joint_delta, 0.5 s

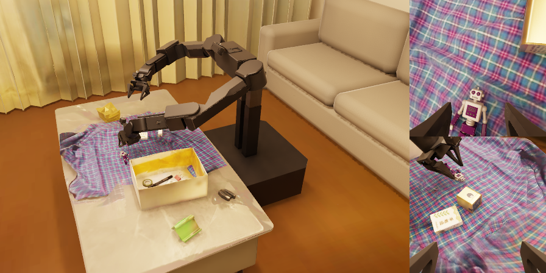R joints -53 61 64 -97 -71 13 26, 611 -229 183, 60 62 -50, 72 -70 0, 76. L joints 71 -9 -84 40 47 -34 -34, 751 16 54, 36 -38 -85, -92 -30 -26, 49. Torso joints 239. Base. Camera 1026 1649 1200, -34 -75 -56, -91 41 0

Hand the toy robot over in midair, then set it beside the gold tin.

R500500500500500500500501 L500501500494500500501500 B500500500
